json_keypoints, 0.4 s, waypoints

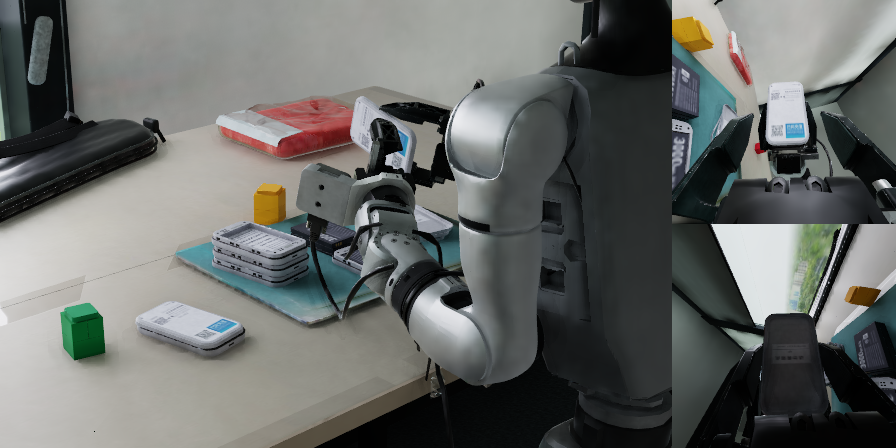R 340 -41 140, 80 58 19, 24 -1 -97, 59. L 308 5 133, 80 -56 19, -24 -2 97, 74. Camera -626 849 550, 71 -60 -37, -65 -76 0
{"right": {"points": [244.3, -109.5, 117.2, 330.3, -40.1, 178.6, 349.3, -40.9, 101.7]}, "left": {"points": [211.0, 72.5, 110.2, 296.1, 4.1, 178.8, 319.0, 5.9, 87.3]}}

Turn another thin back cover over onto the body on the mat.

{"right": {"points": [244.2, -108.1, 117.9, 330.4, -38.5, 175.1, 347.1, -38.2, 109.2]}, "left": {"points": [214.0, 42.0, 111.8, 297.2, -28.3, 181.0, 320.1, -27.8, 89.1]}}
